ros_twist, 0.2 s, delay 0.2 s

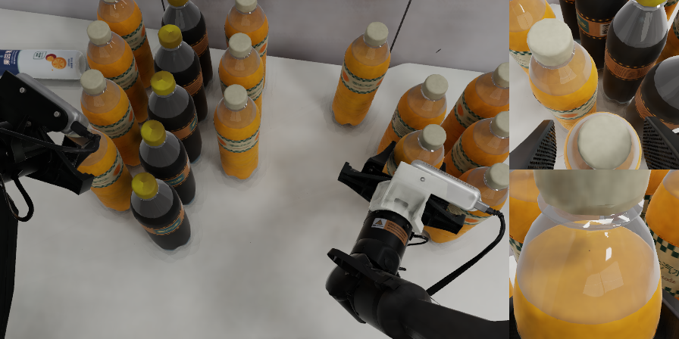R 393 -204 161, 89 -31 -35, -32 -95 3, 65. L 330 232 247, 63 -29 -72, -43 -90 0, 50. Camera 80 -32 865, 35 6 -93, 15 -99 0

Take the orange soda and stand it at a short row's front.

right_twist: {linear: {x: -0.036, y: 0.033, z: 0.073}, angular: {x: -0.01, y: -0.01, z: 0.34}}
right_gripper: {position: 0.050}
left_twist: {linear: {x: -0.013, y: -0.015, z: 0.082}, angular: {x: 0.00, y: 0.00, z: -0.09}}
left_gripper: {position: 0.052}
